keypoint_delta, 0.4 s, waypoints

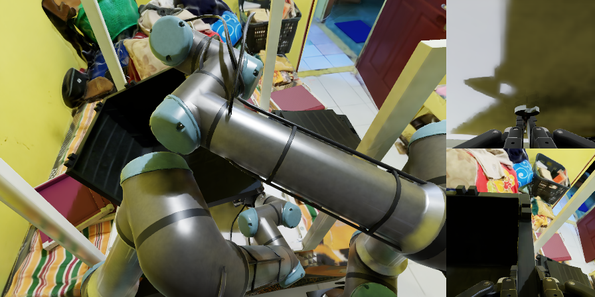R -22 377 601, 22 66 72, 90 -41 10, 25. L 52 853 475, -52 59 61, -78 -4 -62, 9. Camera 871, 0 77 64, 100 0 0

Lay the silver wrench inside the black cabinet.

R500500500523490502477510497 L477451348484499479466500472
